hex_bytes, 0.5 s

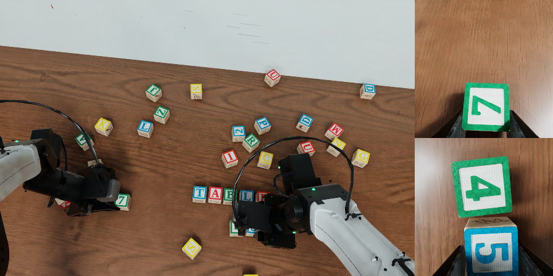R 133 753 169, -35 94 4, 7 -2 100, 36. L -188 757 229, 71 70 -5, -6 -1 -100, 34. Camera 777, 2 89 46, 100 -3 0

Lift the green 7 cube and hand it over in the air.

8A180864972482C7AF752800802802800800800C9E
